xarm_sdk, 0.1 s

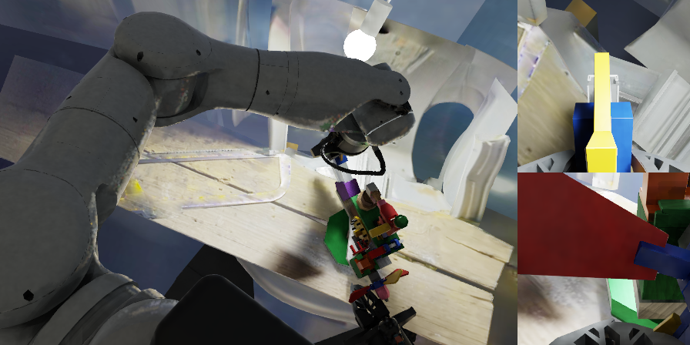R 249 -92 49, 46 81 -37, 87 -50 0, 0. L 441 94 154, 8 12 -99, 87 -49 1, 25. Camera 78 26 972, 27 19 -94, 59 -81 0
right.set_servo_cartesian([249.1, -92.0, 49.2, -179.4, -68.3, 59.7])
right.set_gripper_position(0)
left.set_servo_cartesian([441.3, 93.7, 153.7, 179.5, -8.1, 60.8])
left.set_gripper_position(267)

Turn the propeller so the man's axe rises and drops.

right.set_servo_cartesian([271.7, -104.5, 34.9, -180.1, -68.2, 60.2])
left.set_gripper_position(0)
